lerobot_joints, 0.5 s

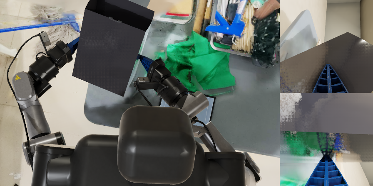R joints -4 -26 33 -109 155 -20 23, 408 10 175, 70 63 -34, 57 -19 80, 0. L joints -13 17 24 -67 -79 -65 -83, 476 237 182, 76 -64 -15, 14 -7 99, 0. Camera 47 0 1446, 17 1 -98, 4 -100 0
{"right_j1.pos": -4.1, "right_j2.pos": -26.1, "right_j3.pos": 33.2, "right_j4.pos": -108.6, "right_j5.pos": 155.0, "right_j6.pos": -20.2, "right_j7.pos": 22.9, "right_grip.pos": 0, "left_j1.pos": -13.1, "left_j2.pos": 17.1, "left_j3.pos": 23.6, "left_j4.pos": -67.0, "left_j5.pos": -78.9, "left_j6.pos": -64.6, "left_j7.pos": -82.7, "left_grip.pos": 0}

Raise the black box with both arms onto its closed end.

{"right_j1.pos": -0.1, "right_j2.pos": -29.1, "right_j3.pos": 34.6, "right_j4.pos": -108.9, "right_j5.pos": 157.6, "right_j6.pos": -11.1, "right_j7.pos": 19.2, "right_grip.pos": 0, "left_j1.pos": -12.1, "left_j2.pos": 14.0, "left_j3.pos": 21.9, "left_j4.pos": -62.1, "left_j5.pos": -69.6, "left_j6.pos": -66.6, "left_j7.pos": -69.8, "left_grip.pos": 0}
